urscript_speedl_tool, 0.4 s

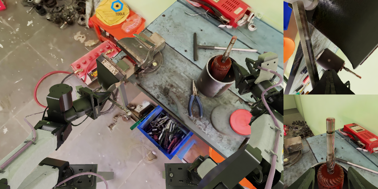R 313 573 323, -31 21 93, 95 -1 31, 39. L -130 683 263, 67 46 58, -3 -77 64, 0. Camera 816, -1 93 36, 100 1 0

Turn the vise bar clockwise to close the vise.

speedl(in_tool([0.000, 0.000, 0.000, 0.00, 0.00, 0.00]), a=5) # right
rq_move(142) # right
speedl(in_tool([-0.001, -0.002, 0.000, 0.00, 0.00, 0.00]), a=5) # left
rq_move(255) # left
